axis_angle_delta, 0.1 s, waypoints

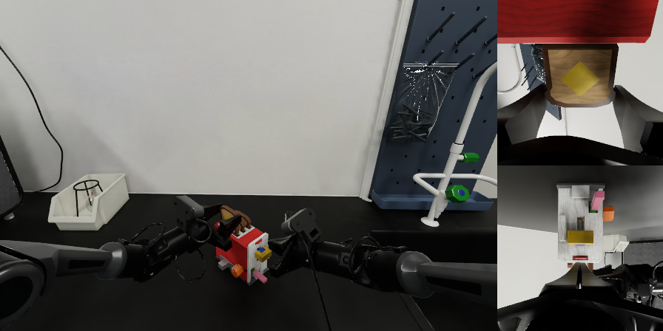R 444 -76 137, 65 67 -36, -72 70 0, 0. L 515 39 177, 71 -70 8, 70 71 1, 68. Camera -1 -16 531, 92 0 -39, 0 -100 0

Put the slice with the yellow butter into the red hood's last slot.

right position: 0.0 0.0 0.1; rotation: 0.18 -0.95 0.25 0.2
left position: 0.0 0.1 -0.7; rotation: -0.54 -0.76 0.36 0.9; gripper: 2.7
